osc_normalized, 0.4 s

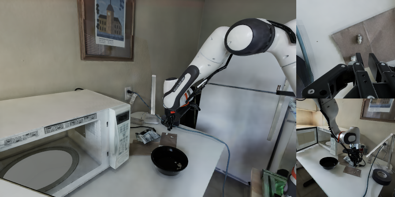R 593 -227 77, 2 -19 -98, 0 98 -19, 18. Camera 197 563 522, 58 -77 -27, -79 -61 6

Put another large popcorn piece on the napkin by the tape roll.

[-0.152, 0.245, 0.004, 0.035, 0.004, -0.019, 0.57]
